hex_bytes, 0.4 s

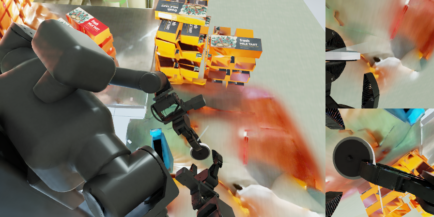R 172 959 370, 12 43 89, 64 -72 26, 105. L 146 931 408, 56 73 -39, -3 -46 -89, 20. Camera 1115, 0 85 53, 100 0 0

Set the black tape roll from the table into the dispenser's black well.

8008008008008008000007327987578AA7885E6FFF
